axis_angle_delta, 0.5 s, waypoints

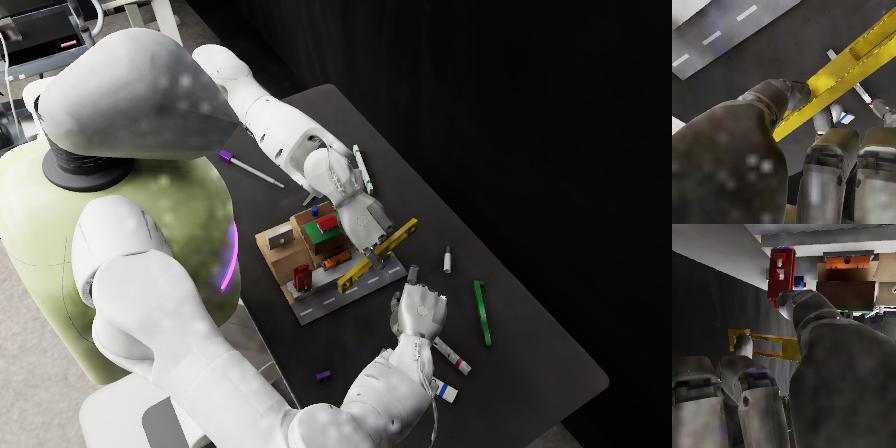R 449 -238 143, 42 62 -66, -74 -20 -65, 37, tips -44 -69 201, -40 -114 200, -20 -74 103, 1 -77 96, 20 -84 87. L 414 -158 176, 30 -10 -95, 23 -96 18, 9, tips -41 84 194, -39 101 194, -20 74 102, 0 76 96, 18 82 86. Camera 68 -598 1023, 30 52 -80, 86 -50 0

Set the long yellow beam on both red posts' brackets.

right position: 0.0 0.0 0.0; rotation: 0.88 0.15 -0.46 0.1; gripper: 3.9; thumb: 0.0 0.0 0.0; index: 0.0 0.1 0.0
left position: -2.3 2.2 -4.4; rotation: 0.67 0.08 -0.74 10.7; gripper: 0.0
